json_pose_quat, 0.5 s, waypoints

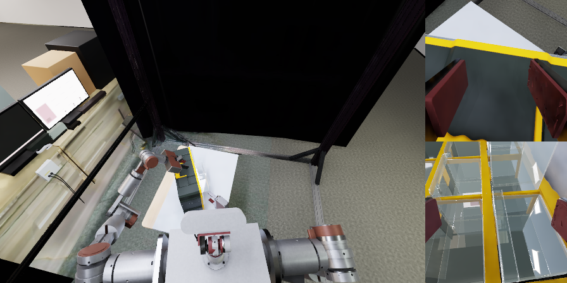R 503 15 106, 73 68 -9, -10 -1 -99, 83. L 615 166 370, 26 -63 -73, -92 -39 0, 45. Camera -121 0 1387, 67 -2 -74, -6 -100 -3
{"right": {"position": [0.503, 0.015, 0.106], "rotation": [0.629, -0.667, 0.312, -0.249], "gripper": 0.083}, "left": {"position": [0.615, 0.166, 0.370], "rotation": [0.202, 0.775, -0.516, 0.303], "gripper": 0.045}}

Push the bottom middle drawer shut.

{"right": {"position": [0.538, 0.021, 0.121], "rotation": [0.544, -0.765, 0.093, -0.332], "gripper": 0.084}, "left": {"position": [0.616, 0.166, 0.370], "rotation": [0.202, 0.775, -0.517, 0.303], "gripper": 0.046}}
